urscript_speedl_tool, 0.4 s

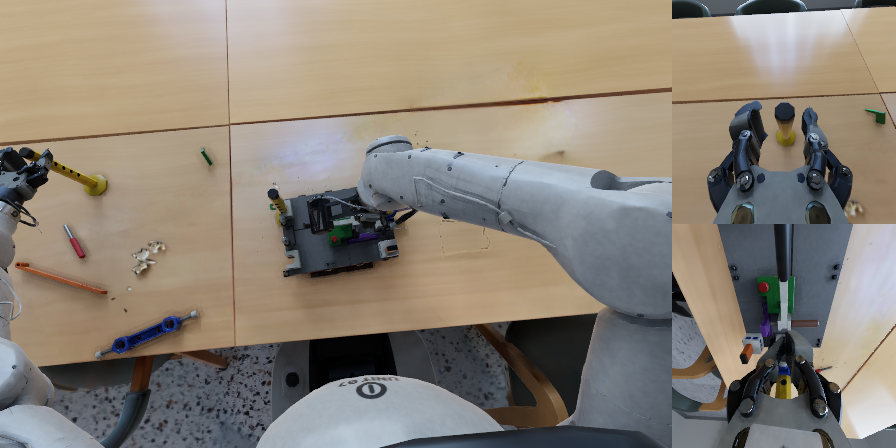R 49 749 177, -17 98 -4, -18 1 98, 0. L -656 708 298, -7 42 90, 100 1 7, 52. Camera 909, 0 98 21, 100 0 0

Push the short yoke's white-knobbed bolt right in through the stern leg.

speedl(in_tool([0.000, 0.000, 0.001, 0.00, 0.00, 0.00]), a=5) # right
rq_move(255) # right
speedl(in_tool([-0.001, 0.002, -0.001, 0.00, 0.00, 0.00]), a=5) # left
rq_move(145) # left
